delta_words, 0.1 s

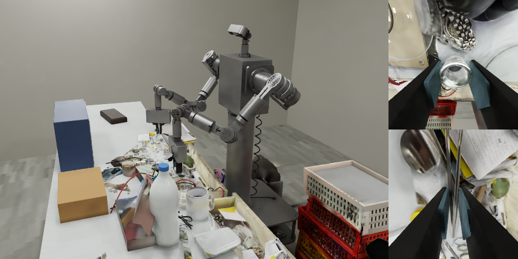R -226 768 2063, 0 100 -1, 99 0 -16, 12. L -81 752 1503, 0 100 0, -35 0 94, 34. Camera 780, 0 34 94, 100 0 0

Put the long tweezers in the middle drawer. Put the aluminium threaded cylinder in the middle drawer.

R right 0 close 6 L close 5
